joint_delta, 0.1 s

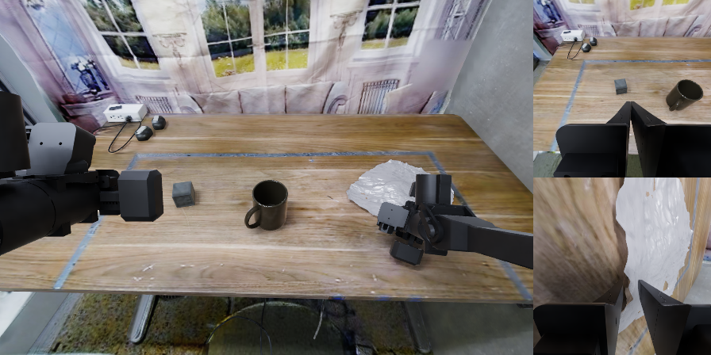R joints -5 113 63 0 12 -75, 473 -330 32, 60 -27 -75, 69 -31 66, 17. L joints 1 69 74 -43 0 1, 355 256 297, 78 2 -62, 1 -100 -1, 0. Camera 111 25 572, 69 2 -73, 1 -100 -1

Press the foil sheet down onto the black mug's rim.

R501500495505501501483
